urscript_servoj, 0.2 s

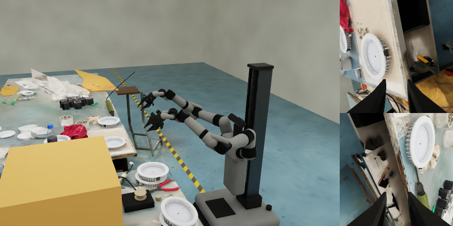R joints -69 62 -14 -93 -17 27 -81, 607 -384 104, 74 -7 -66, 63 -24 74, 27. L joints -87 22 -30 -80 -14 23 -75, 647 -4 101, 64 -38 -67, -66 18 -73, 26. Torso joints 120. Base. Camera 1038 1724 845, -28 -90 -34, -96 30 0
servoj([-1.2076, 1.0783, -0.2371, -1.6258, -0.2894, 0.4775, -1.4135]) # right
rq_move(180) # right
servoj([-1.5138, 0.3916, -0.5296, -1.4039, -0.2397, 0.3960, -1.3167]) # left
rq_move(180) # left
set_torso([0.120])
set_base([0.000, 0.000, 0.0000])

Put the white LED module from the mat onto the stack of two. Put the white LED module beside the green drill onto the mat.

rq_move(181) # right
rq_move(179) # left
set_base([0.010, 0.001, 0.0000])
